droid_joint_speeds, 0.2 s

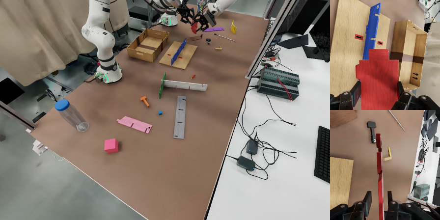R joints 81 29 -19 -97 -49 145 -3, 395 146 255, 68 20 -70, 67 21 71, 32. L joints -13 44 -29 -71 -17 84 36, 437 82 245, -67 -21 -71, -68 -21 71, 64. Camera 852 -1152 858, -30 50 -81, 88 48 -2

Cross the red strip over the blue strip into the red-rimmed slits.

[0.00, 0.00, 0.00, 0.00, 0.00, 0.00, 0.00, 0.64, 0.00, 0.00, 0.00, 0.00, 0.00, 0.00, 0.00, 0.73]
